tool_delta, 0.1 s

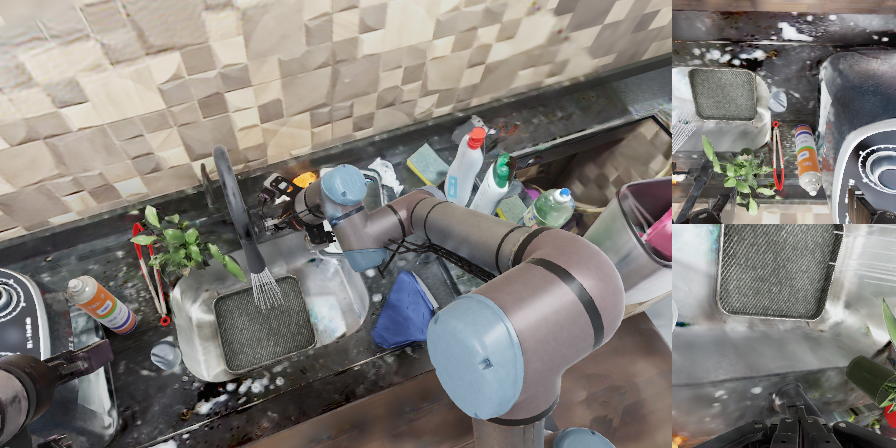R -146 914 519, -54 82 17, -78 -42 -46, 0. L -361 604 141, -17 88 45, -94 0 -35, 87. Camera 1025, 0 86 50, 100 0 0

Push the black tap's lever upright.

R497500503500500500499
